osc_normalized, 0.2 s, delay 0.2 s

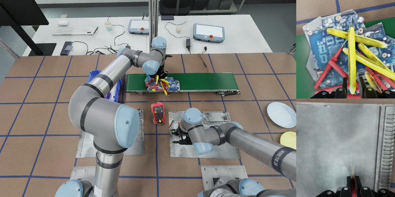R 299 -151 24, 0 0 -100, -1 100 0, 10. L 656 -14 121, 0 0 -100, -17 -99 0, 22. Camera 48 39 930, 50 1 -87, -1 -100 -1

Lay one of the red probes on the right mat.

[0.001, 0.000, 0.030, 0.000, 0.000, 0.000, 0.50, 0.004, 0.000, 0.003, 0.000, 0.000, 0.000, 0.56]
